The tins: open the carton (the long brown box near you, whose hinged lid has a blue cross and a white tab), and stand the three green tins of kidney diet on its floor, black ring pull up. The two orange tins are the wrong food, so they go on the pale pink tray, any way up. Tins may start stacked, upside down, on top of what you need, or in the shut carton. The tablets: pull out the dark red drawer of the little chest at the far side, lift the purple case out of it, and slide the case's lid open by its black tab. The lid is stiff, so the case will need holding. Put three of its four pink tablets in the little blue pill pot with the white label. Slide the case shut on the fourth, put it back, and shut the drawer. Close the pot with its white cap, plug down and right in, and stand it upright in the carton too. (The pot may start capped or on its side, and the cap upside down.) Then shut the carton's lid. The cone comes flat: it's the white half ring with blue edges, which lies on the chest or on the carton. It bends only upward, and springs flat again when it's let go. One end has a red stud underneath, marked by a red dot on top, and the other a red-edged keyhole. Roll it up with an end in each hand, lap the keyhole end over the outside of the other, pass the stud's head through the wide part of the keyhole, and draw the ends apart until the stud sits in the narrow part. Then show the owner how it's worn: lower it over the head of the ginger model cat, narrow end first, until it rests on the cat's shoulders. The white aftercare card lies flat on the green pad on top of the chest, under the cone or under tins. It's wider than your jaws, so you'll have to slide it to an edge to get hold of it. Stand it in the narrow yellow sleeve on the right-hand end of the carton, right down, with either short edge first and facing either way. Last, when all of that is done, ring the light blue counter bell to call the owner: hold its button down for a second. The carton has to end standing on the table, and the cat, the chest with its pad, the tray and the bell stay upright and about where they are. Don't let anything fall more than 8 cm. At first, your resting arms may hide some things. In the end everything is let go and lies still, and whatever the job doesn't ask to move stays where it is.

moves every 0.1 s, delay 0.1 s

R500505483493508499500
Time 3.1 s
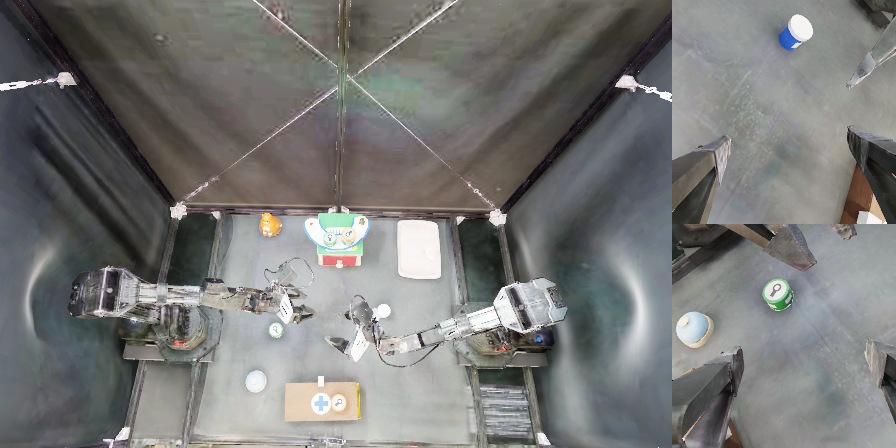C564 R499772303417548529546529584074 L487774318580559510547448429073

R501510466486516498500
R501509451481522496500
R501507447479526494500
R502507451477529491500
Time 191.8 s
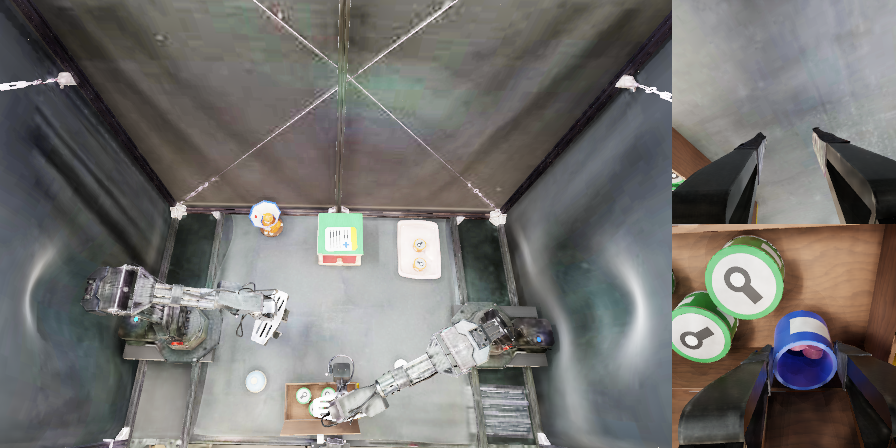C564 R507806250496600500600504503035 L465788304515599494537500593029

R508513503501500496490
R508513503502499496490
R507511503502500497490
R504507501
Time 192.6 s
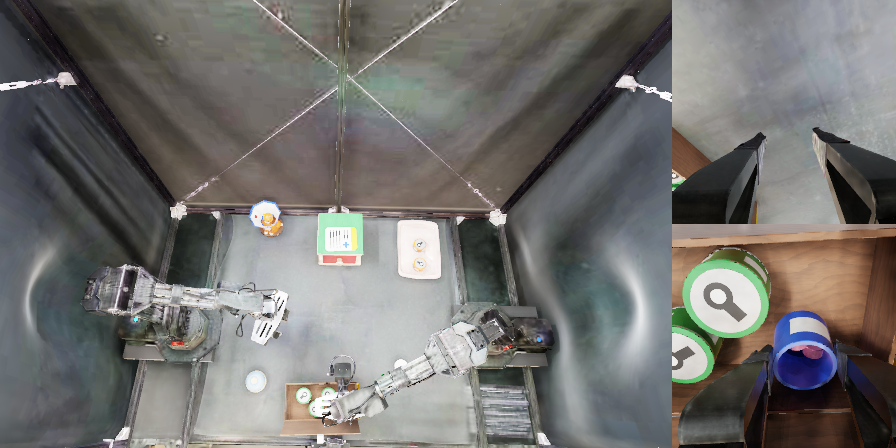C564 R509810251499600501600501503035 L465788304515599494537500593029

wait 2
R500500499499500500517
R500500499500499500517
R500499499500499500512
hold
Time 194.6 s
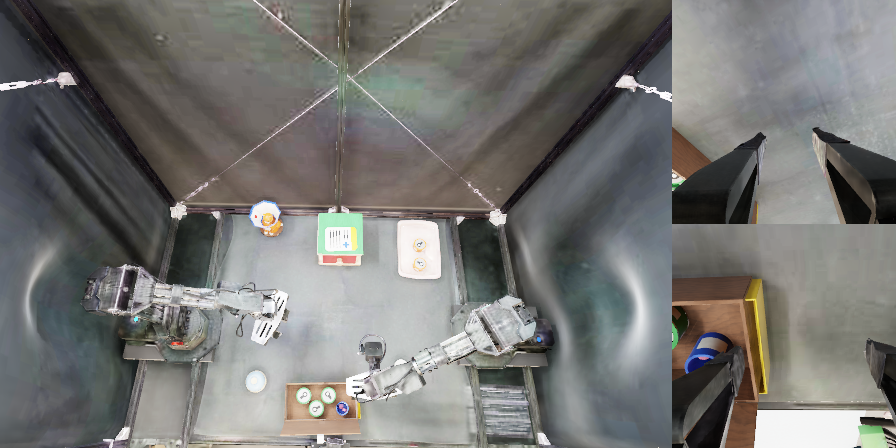C564 R532798265499600501600501504073 L465788304515599494537500593029

R561508539
R549510532
R539511526500502499500
R524519515
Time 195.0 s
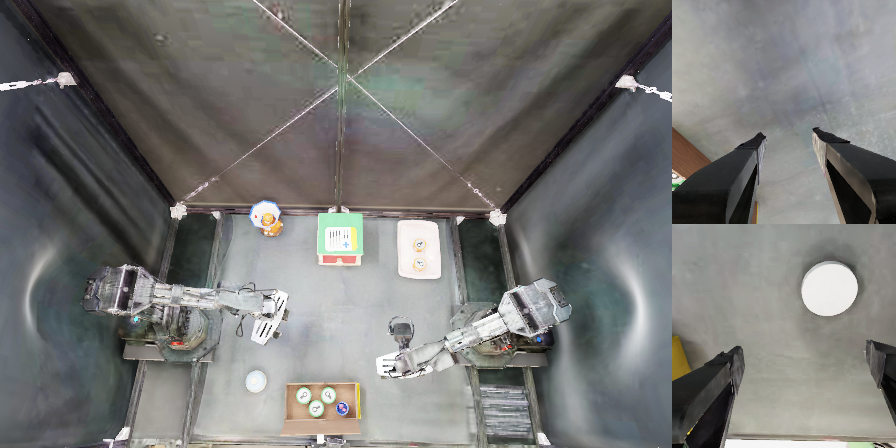C564 R551800277498600501600502504073 L465788304515599494537500593029

R512525507501500498500
R505520503
R504513502
R503507502
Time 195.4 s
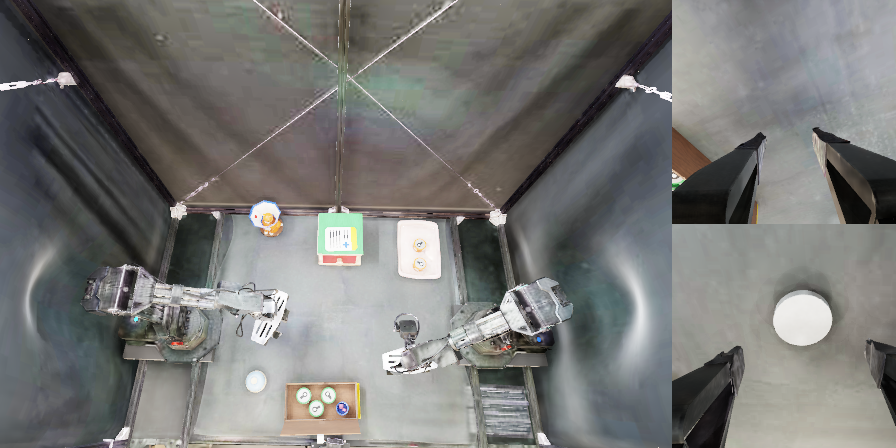C564 R554806280498600501600502504073 L465788304515599494537500593029

R503505502
R504505502
R502503502
R502503501
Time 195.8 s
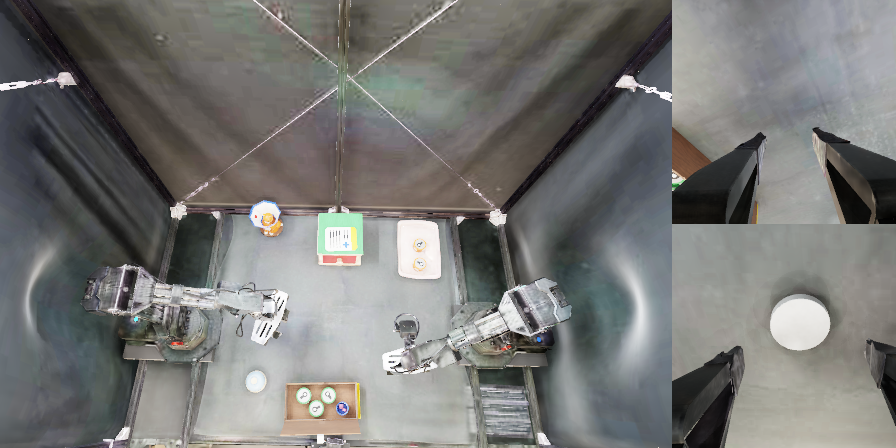C564 R555807280499600501600501504073 L465788304515599494537500593029

hold
hold
hold
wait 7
R499502502500501500488
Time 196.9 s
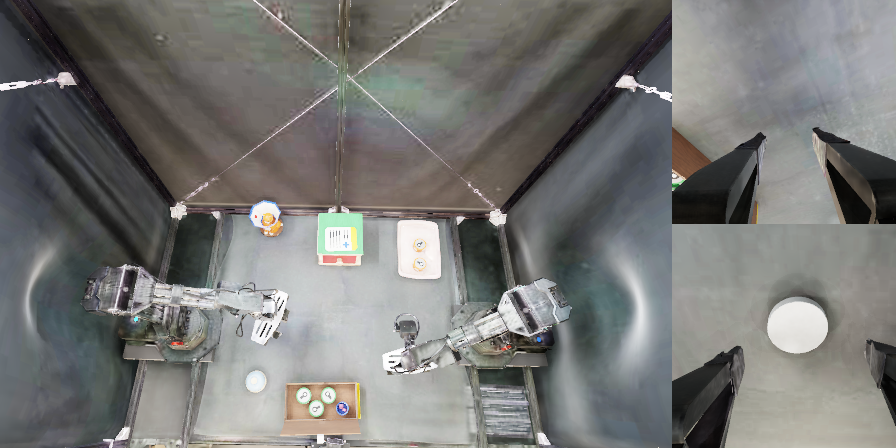C564 R555807280500600501600500504073 L465788304515599494537500593029

R499505503500501500488
R498507502499501500493
R498508502
R499514500
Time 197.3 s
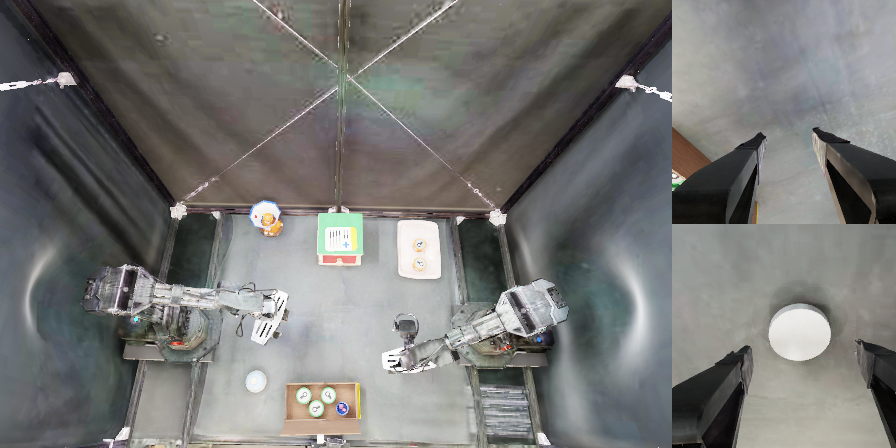C564 R555809281500600501600500503062 L465788304515599494537500593029

R501520499
R501515498
R500506498
R500501498
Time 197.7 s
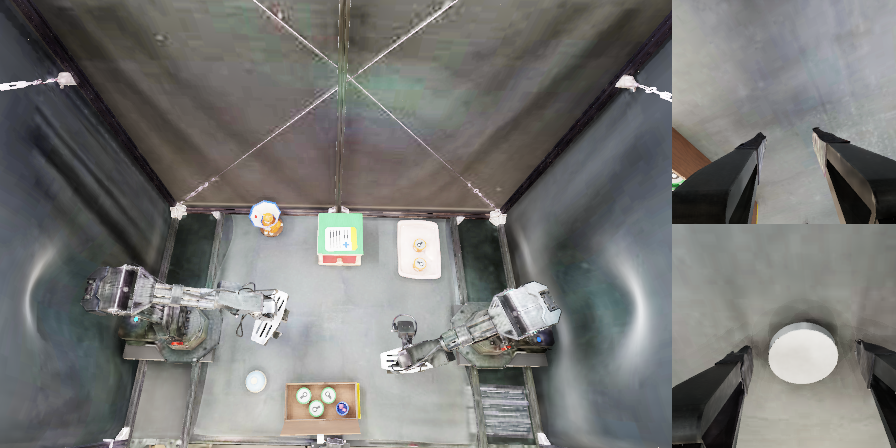C564 R555814281500600501600500503062 L465788304515599494537500593029

hold
R500500498
hold
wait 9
R500500500501499500468
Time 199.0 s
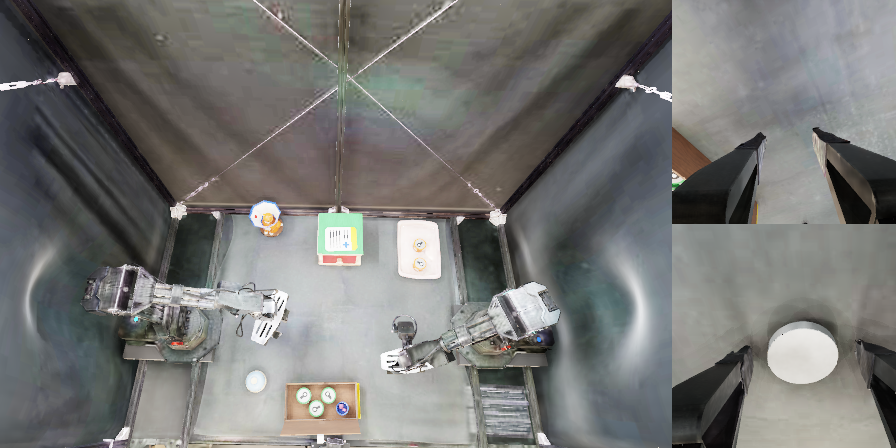C564 R555814280500600501600500503062 L465788304515599494537500593029

R500499500501499500468
R500500500500499500480
R498499500500500500490
R499499500500500500491
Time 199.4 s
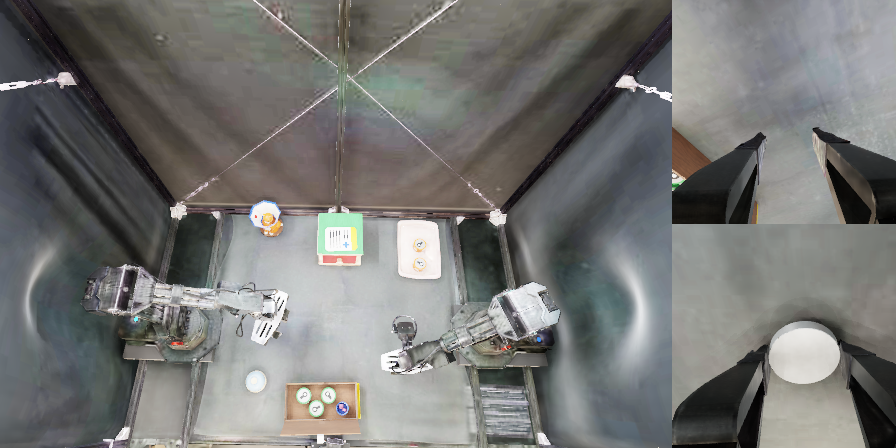C564 R555814280500600501600500504040 L465788304515599494537500593029

R499499501500500500491
R494482499499500502490
R490466498499500504490
R480456491497500504490
R474456486495500503490
R459462475493500501490
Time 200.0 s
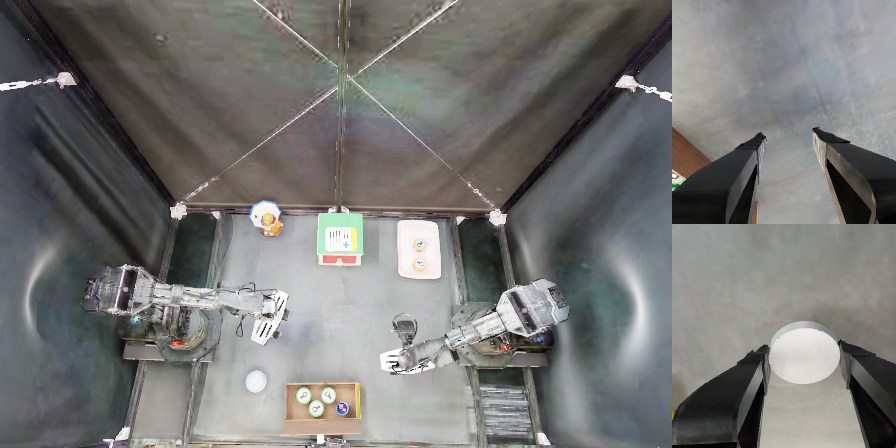C564 R552805279499600500600501504040 L465788304515599494537500593029

R447467467491500500490
R437479461490500500490
R433487458489501501490
R431491456489500502490
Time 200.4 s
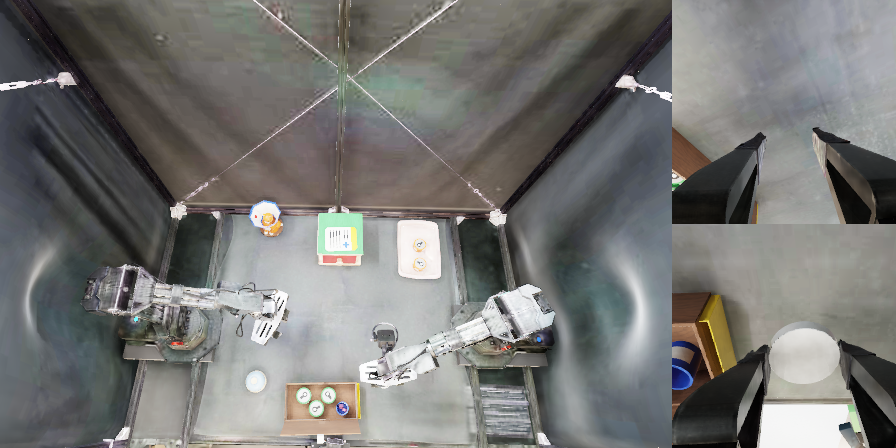C564 R535796267500599490600500504040 L465788304515599494537500593029

R432492455490500502490
R442493461491499502490
R452492467492499502490
R469497477494499503490
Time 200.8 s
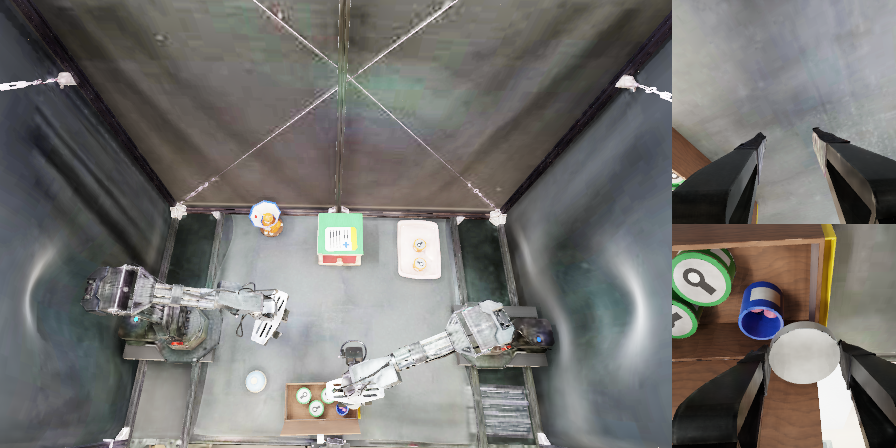C564 R514796253500598480600500503040 L465788304515599494537500593029

R482504485497499503490
R492512494498500502490
R497517498499500500490
R498511499
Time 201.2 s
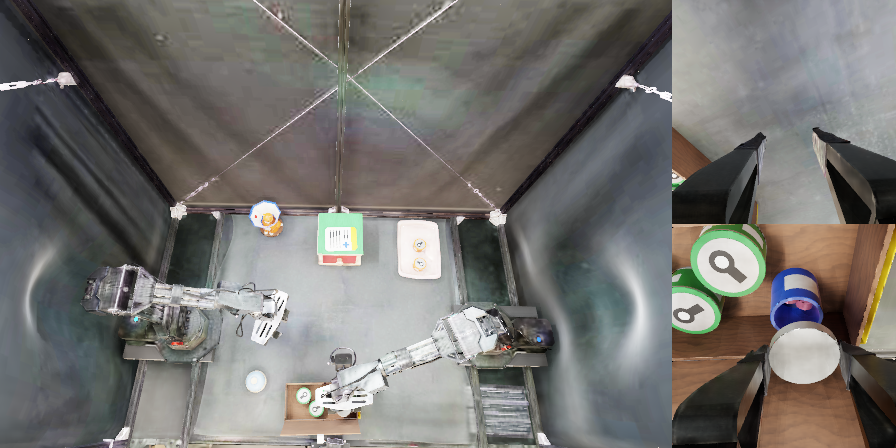C564 R509801250501597477600500504040 L465788304515599494537500593029

R500503500
R499497500
R499496500
R499495500
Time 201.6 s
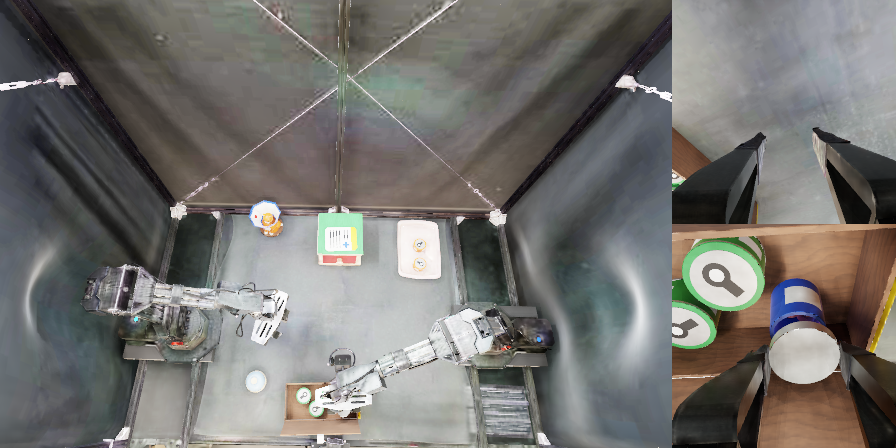C564 R509804250502597477600499504040 L465788304515599494537500593029

R499495500
R499496501
R498495501
R499495500
R499495500
R499495499
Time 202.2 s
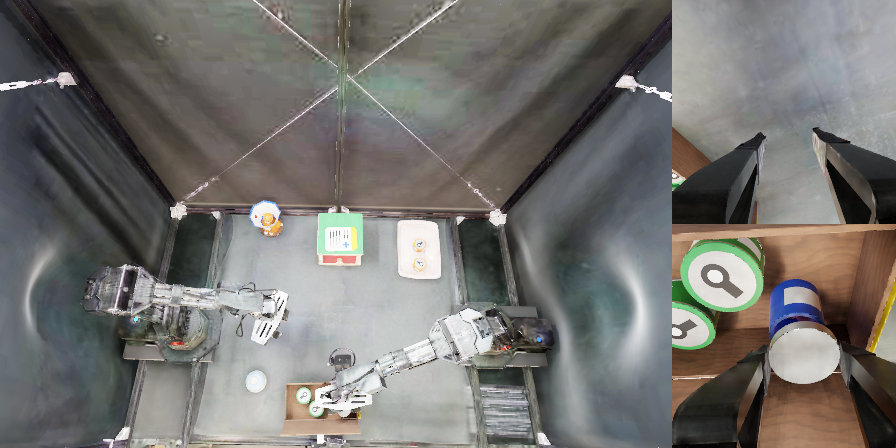C564 R509804250502597477600499504040 L465788304515599494537500593029

R499496500
hold
hold
hold
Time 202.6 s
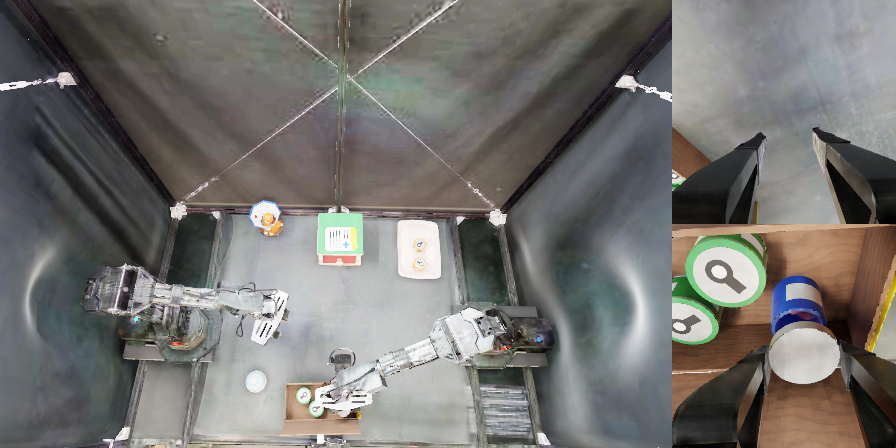C564 R509803250501597476600500504040 L465788304515599494537500593029

R500506500
R502514501501500498490
R500510501500500499490
R500507500500500500490
R500507501
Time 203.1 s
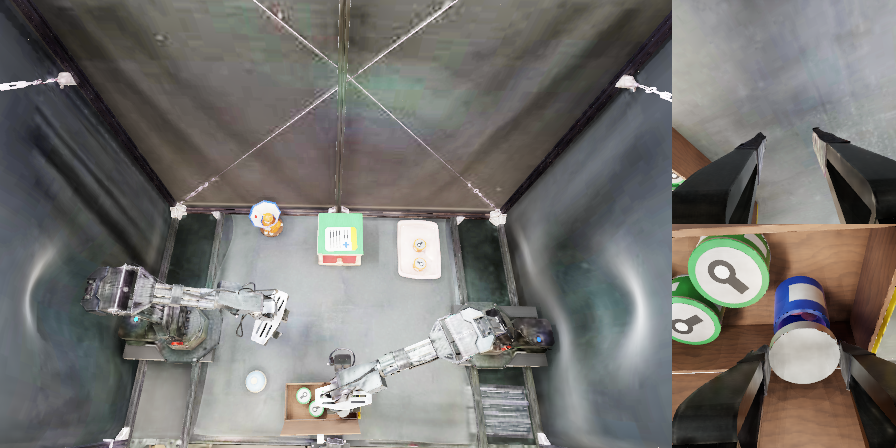C564 R509804250500597476600501504040 L465788304515599494537500593029

R501506501
R501506501
R501505501
R501505501
R501506501
R501505501
R500505501
R502504500
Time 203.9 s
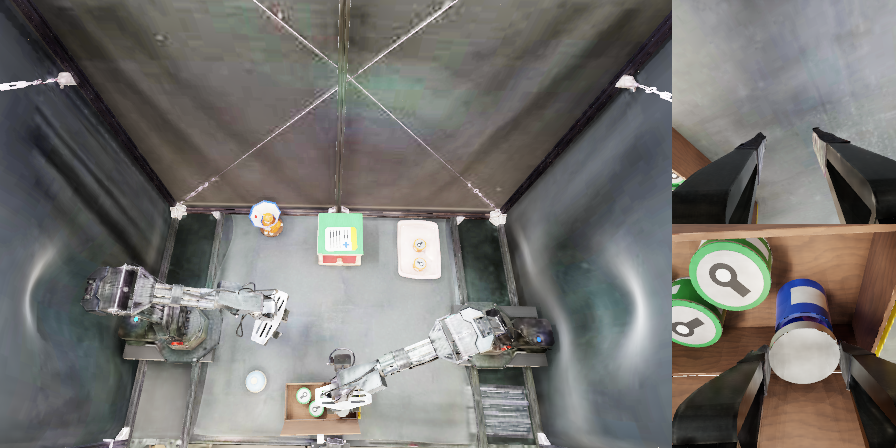C564 R509804250499597476600501504040 L465788304515599494537500593029

R501503499
R500502500
hold
hold
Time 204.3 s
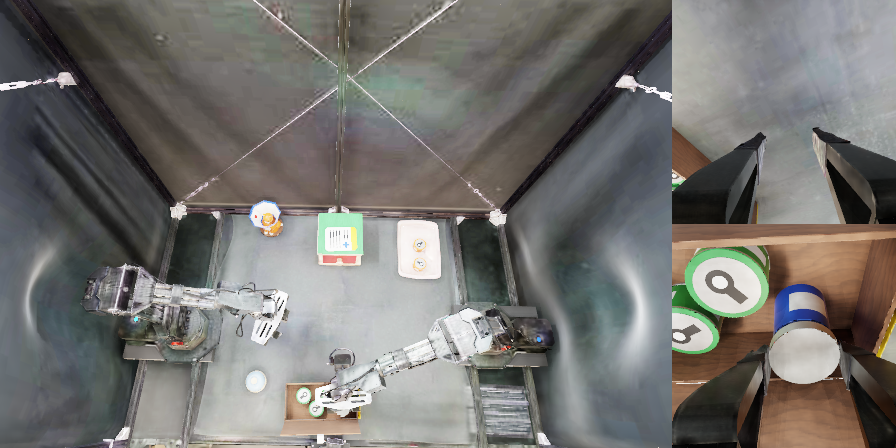C564 R509805250500597476600501503040 L465788304515599494537500593029

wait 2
R498498500503500501490
R497497500505499501490
R498498497508499501490
R497497495510499502490
R498499495511499502490
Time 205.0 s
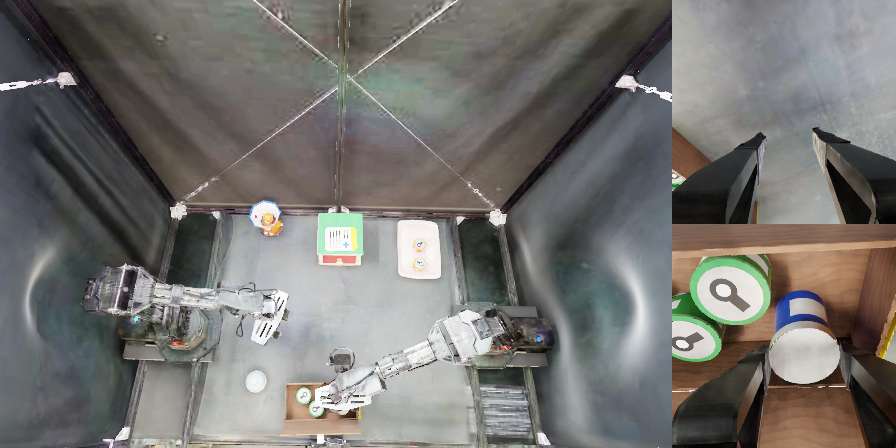C564 R509806251500599483600500503039 L465788304515599494537500593029

R497500495511499502490
R499502497511499501490
R500504500511500500490
R500503499507500500490
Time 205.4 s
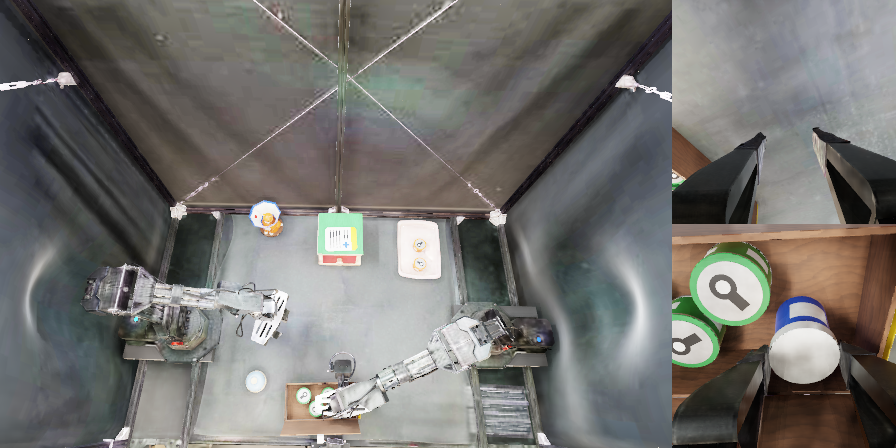C564 R509807251499600496600501503039 L465788304515599494537500593029

R500503499503500500490
R500503500
R500503499
R500502499
R500502498
R500502499
R501503499
R501501499 L510494515503507500540
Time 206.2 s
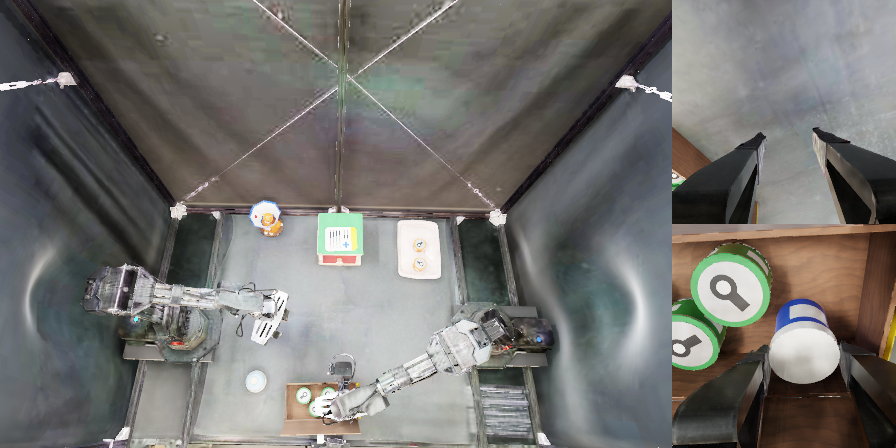C564 R509807251499600500600501503039 L465788304515599494537500593029

R501500500 L521489532505514499540
R500500500501499499518 L530485552507520500531
R501500499501499499518 L535483564509524500512
R499487499500500500513 L535483569509526502500
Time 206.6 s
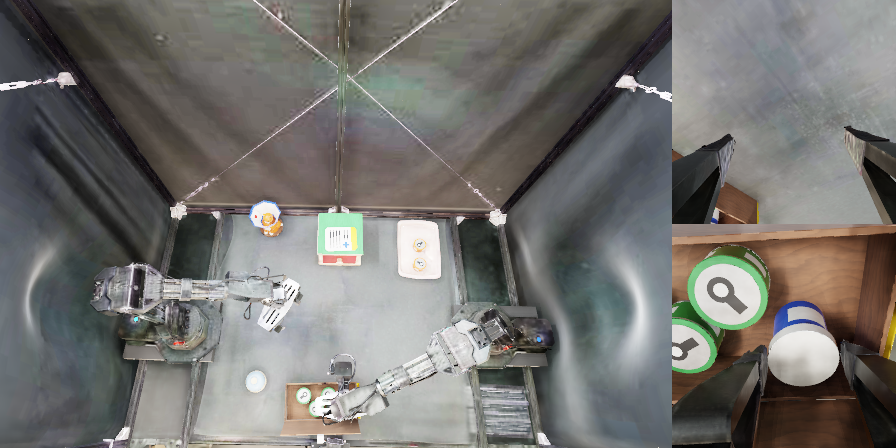C564 R509808251500600500600500503049 L472785316515599497555494583071

R498472498 L536482570509527502500
R497460496 L536482570509527502500
R496451494 L536481570510527502500
R494437490499500503460 L535480570510527503500
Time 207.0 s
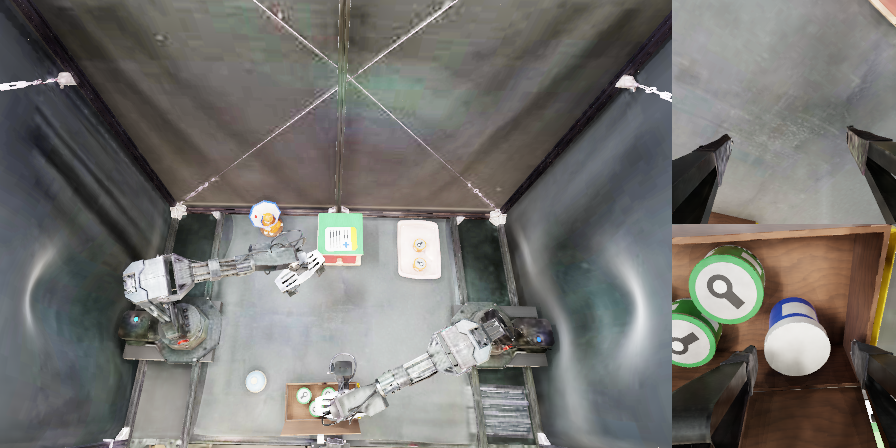C564 R510803252503600502600497503056 L485780339512599503581489558072

R495428485499499503460 L535479570509528503500
R495420479499499503460 L534479569509527503500
R495418476499499503477 L533478567509526503500
R493443461499499504492 L526482556508521503500
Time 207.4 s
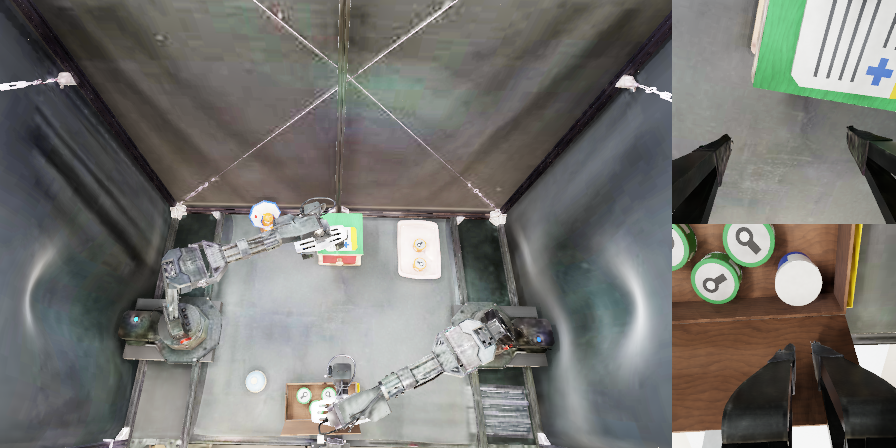C564 R508781247502600501600498503004 L497774362510599508596489524072

R492473447499499504500 L521487544506516502500
R494498449499499502500 L511505524503509502500
R497508458500499500500 L504519512501504501500
R497505478 L501513504
